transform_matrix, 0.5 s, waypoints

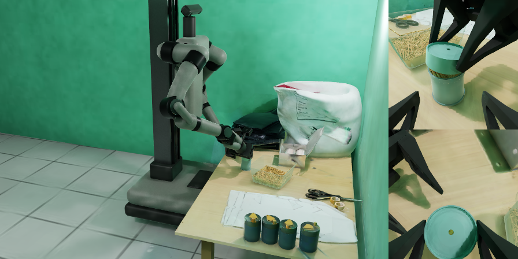R 330 -16 76, 17 71 -68, 97 -23 0, 54. L 295 27 50, 59 -78 -20, -80 -60 0, 67. Base. Camera 688 -1746 848, -32 88 -34, 94 34 0
right matrix: 0.153 0.974 0.167 0.330 0.663 -0.227 0.714 -0.016 0.733 0.002 -0.680 0.076; gripper: 0.054
left matrix: 0.119 -0.801 0.587 0.295 -0.164 -0.599 -0.784 0.027 0.979 -0.003 -0.203 0.050; gripper: 0.067
base: 0.000 0.000 0.000

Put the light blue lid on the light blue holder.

right matrix: 0.175 0.975 0.136 0.328 0.770 -0.222 0.598 -0.013 0.614 0.000 -0.790 0.072; gripper: 0.043
left matrix: 0.120 -0.801 0.586 0.295 -0.165 -0.598 -0.784 0.027 0.979 -0.003 -0.204 0.049; gripper: 0.068
